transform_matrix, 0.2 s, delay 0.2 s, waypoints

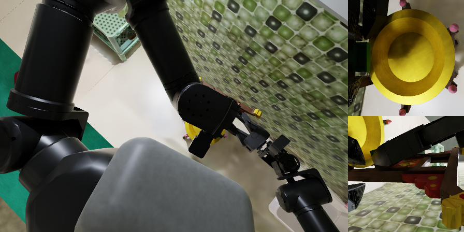R 381 -30 168, 14 94 -30, 99 -15 0, 28. L 354 14 191, 28 6 -96, -21 98 0, 54. Camera 160 37 851, 11 10 -99, 67 -74 0
right matrix: 0.047 0.989 0.142 0.381 0.297 -0.149 0.943 -0.030 0.954 -0.003 -0.301 0.168; gripper: 0.028
left matrix: -0.937 -0.208 0.280 0.354 -0.200 0.978 0.059 0.014 -0.286 -0.001 -0.958 0.191; gripper: 0.054

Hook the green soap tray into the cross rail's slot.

right matrix: 0.043 0.990 0.135 0.381 0.299 -0.142 0.943 -0.031 0.953 0.000 -0.303 0.168; gripper: 0.029
left matrix: -0.940 -0.205 0.272 0.344 -0.197 0.979 0.058 0.012 -0.278 0.001 -0.960 0.205; gripper: 0.055
